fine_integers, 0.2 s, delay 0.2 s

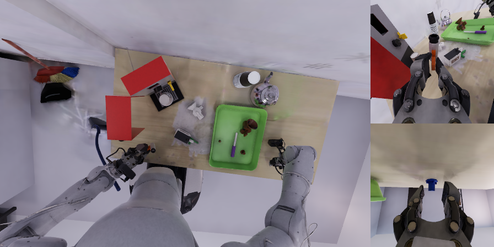R 90 -628 21, -56 -8 -83, 13 -99 0, 44. L 171 73 198, 62 -77 -12, -77 -57 -29, 8. Camera 435 -65 912, -18 -3 -98, 11 -99 1
8956,-62777,2122,29572,1968,-9115,4369,17123,7336,19822,17349,-11762,17777,812

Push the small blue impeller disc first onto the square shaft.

8933,-62604,2119,30139,847,-7601,3404,17123,7327,19833,17334,-11748,17775,0
